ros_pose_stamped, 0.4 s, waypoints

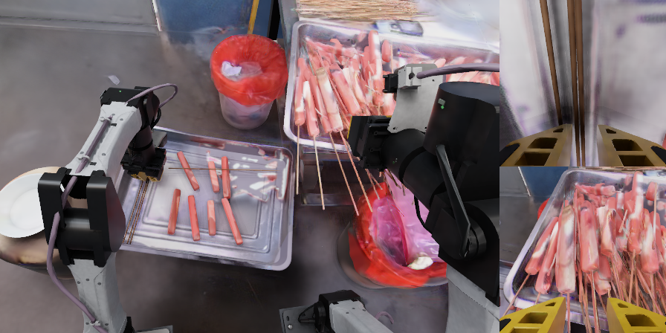R 247 -238 636, 86 -5 -52, -6 -100 0, 27. L 382 165 279, -15 6 -99, -24 -97 -2, 15. Camera -3 4 996, 47 -12 -87, -14 -99 6
right_pose: {position: {x: 0.2473, y: -0.2381, z: 0.6359}, orientation: {x: 0.870, y: -0.028, z: 0.492, w: 0.014}}
right_gripper: {position: 0.0267}
left_pose: {position: {x: 0.3822, y: 0.1646, z: 0.2788}, orientation: {x: -0.989, y: 0.122, z: 0.078, w: 0.019}}
left_gripper: {position: 0.0150}

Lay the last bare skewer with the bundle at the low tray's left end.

right_gripper: {position: 0.0275}
left_pose: {position: {x: 0.3817, y: 0.1515, z: 0.3127}, orientation: {x: -0.986, y: 0.156, z: 0.064, w: 0.009}}
left_gripper: {position: 0.0154}
